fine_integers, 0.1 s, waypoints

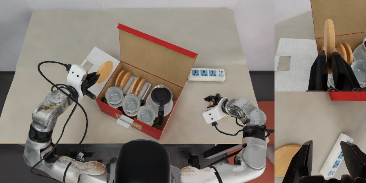R 325 -257 108, 44 36 -82, 65 51 57, 38. L 339 175 270, 79 -49 -37, -54 -84 -4, 7. Camera -6 5 876, 43 4 -90, 6 -100 -1
32539,-25738,10844,12154,25042,7921,3777,33867,17451,27003,22865,-7090,15643,702

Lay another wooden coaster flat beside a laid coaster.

33859,-20714,13143,10476,26241,7228,2042,33660,23102,27654,23988,-8043,17783,0
